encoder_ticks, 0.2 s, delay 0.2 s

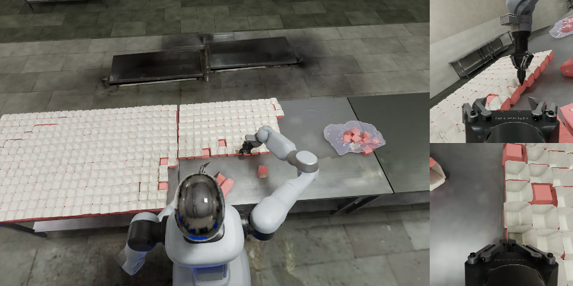R joints 9 45 -74 65 28 -2 -51, 568 -245 44, 13 42 -90, 99 0 14, 2. L joints 80 -66 5 -114 14 15 3, 428 -65 143, 75 -61 -24, -65 -64 -42, 79. Camera -186 -28 1428, 52 -4 -85, -7 -100 0
2145,2555,1210,2785,2369,2031,1467,2,2963,1292,2101,755,2210,2216,2088,79

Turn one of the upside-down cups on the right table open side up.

2141,2558,1209,2781,2368,2033,1471,0,2967,1277,2096,753,2187,2223,2097,80
